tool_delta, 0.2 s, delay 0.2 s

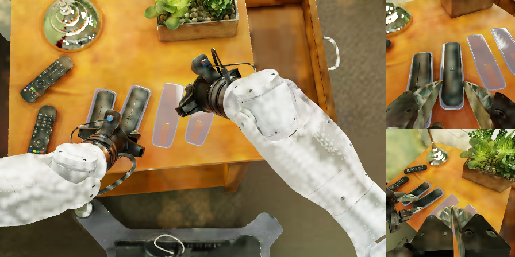R -3 954 369, -42 80 43, 80 10 59, 2. L -161 1079 315, 18 82 54, 95 0 -32, 43. Camera 1099, 0 96 29, 100 0 0

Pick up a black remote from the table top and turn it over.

R495500501500498499499 L512488471500498499517
